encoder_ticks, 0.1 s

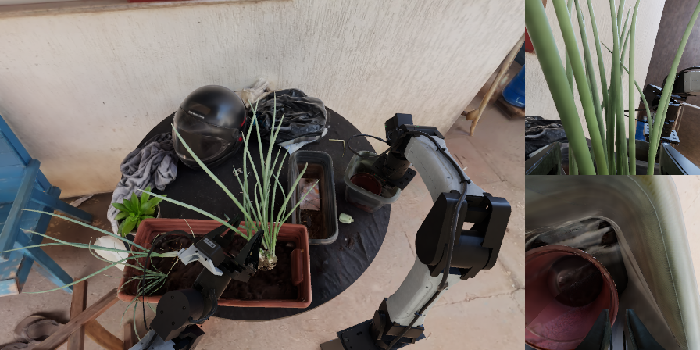R joints -24 107 92 -65 10 39, 345 -493 131, 8 -23 -97, -90 -44 3, 11. L joints -54 89 34 73 -2 -14, 260 -40 297, 58 -75 31, -81 -53 24, 61. Camera 37 -3 800, 55 -17 -82, -30 -95 0
1776,3268,3089,1309,2161,2491,11,1432,3060,2440,2875,2024,1888,61

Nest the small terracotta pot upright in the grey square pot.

1776,3268,3178,1243,2158,2492,11,1426,2951,2392,2763,2017,1885,60
